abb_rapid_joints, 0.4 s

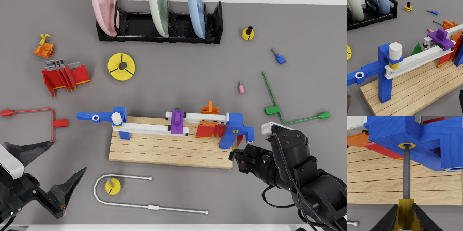R joints 26 45 40 -40 -9 41, 221 -174 156, 54 40 -74, -5 -86 -51, 11. L joints -10 23 47 -48 30 6, 169 188 274, 70 -60 -38, -61 -78 11, 85. Camera -5 9 853, 42 -4 -91, 0 -100 4
T_ROB_R: MoveAbsJ [25.8,45.3,40.1,-39.7,-8.8,41.1], vmax, fine, tool0;
T_ROB_R: g_MoveTo 11.4;
T_ROB_L: MoveAbsJ [-9.5,22.5,46.6,-47.5,30.3,6.3], vmax, fine, tool0;
T_ROB_L: g_MoveTo 85.3;

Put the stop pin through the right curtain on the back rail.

T_ROB_R: MoveAbsJ [23.3,48.0,41.0,-38.0,-10.6,38.4], vmax, fine, tool0;
T_ROB_R: g_MoveTo 0.0;
T_ROB_L: g_MoveTo 85.8;
